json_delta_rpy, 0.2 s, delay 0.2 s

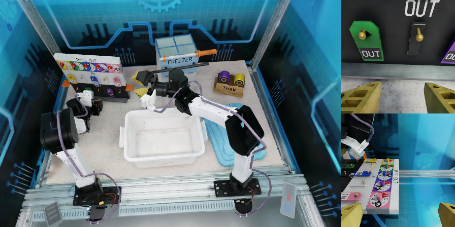R 363 113 303, 26 97 -1, 0 1 100, 73. L 470 369 57, 90 -13 -41, -13 -99 3, 43. Camera -183 2 945, 53 -3 -85, -5 -100 0

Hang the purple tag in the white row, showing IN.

{"right": {"grip": 0.79}, "left": {"position": {"x": 5.6, "y": -21.7, "z": 2.5}, "rotation": {"roll": -0.1, "pitch": -0.5, "yaw": -0.7}, "grip": 0.48}}
